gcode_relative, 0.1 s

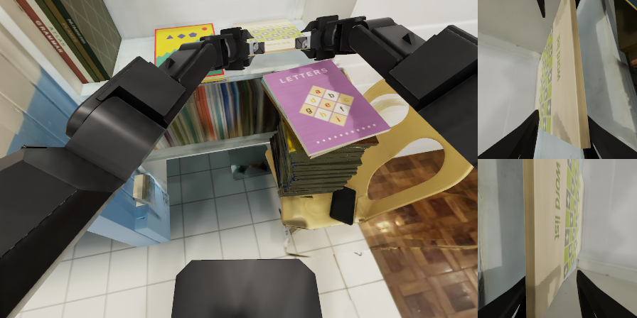R 845 -180 67, 74 43 -51, 51 11 85, 44. L 822 -17 63, 70 -63 -35, -51 -9 -86, 43. Base. Camera 220 23 445, 50 0 -87, -1 -100 -1

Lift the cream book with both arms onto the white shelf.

T1 G91 G1 X0.5 Y1.3 Z-4.0 A-0.1 B1.5 C0.1 S50.4
T2 G91 G1 X0.3 Y-1.0 Z-3.6 A-0.3 B1.6 C0.0 S50.5
